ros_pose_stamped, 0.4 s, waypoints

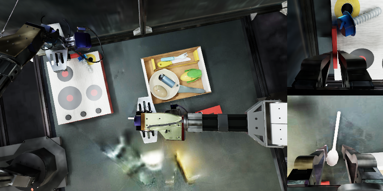R 98 52 32, 0 -1 -100, 100 -6 0, 25. L 369 288 80, 1 0 -100, -100 0 -1, 8. Camera 131 54 767, 7 -2 -100, -19 -98 0
right_pose: {position: {x: 0.0979, y: 0.0519, z: 0.0317}, orientation: {x: 0.728, y: 0.686, z: -0.005, w: 0.003}}
right_gripper: {position: 0.0253}
left_pose: {position: {x: 0.3692, y: 0.2881, z: 0.0798}, orientation: {x: -0.707, y: 0.707, z: -0.001, w: 0.004}}
left_gripper: {position: 0.0076}

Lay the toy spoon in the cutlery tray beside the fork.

right_pose: {position: {x: 0.0991, y: 0.0540, z: 0.0068}, orientation: {x: 0.729, y: 0.685, z: -0.002, w: 0.001}}
right_gripper: {position: 0.0258}
left_pose: {position: {x: 0.3672, y: 0.2859, z: 0.0770}, orientation: {x: -0.706, y: 0.709, z: 0.000, w: 0.002}}
left_gripper: {position: 0.0000}
